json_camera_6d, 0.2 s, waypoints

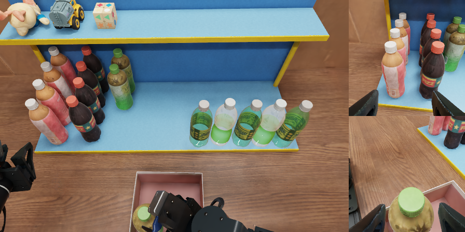R -44 211 492, -80 -2 60, 40 -76 51, 50. L -348 73 518, -9 -63 77, 99 -9 5, 50. Camera 741, -1 -56 -83
{"right": {"position": [-0.044, 0.211, 0.492], "rotation": [-0.443, -0.652, -0.616, 0.404, -0.758, 0.512], "gripper": 0.050}, "left": {"position": [-0.348, 0.073, 0.518], "rotation": [-0.035, -0.770, -0.637, 0.995, -0.087, 0.050], "gripper": 0.050}}

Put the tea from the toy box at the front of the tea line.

{"right": {"position": [-0.064, 0.216, 0.513], "rotation": [-0.460, -0.650, -0.605, 0.404, -0.760, 0.509], "gripper": 0.051}, "left": {"position": [-0.348, 0.073, 0.518], "rotation": [-0.034, -0.770, -0.637, 0.995, -0.086, 0.051], "gripper": 0.051}}
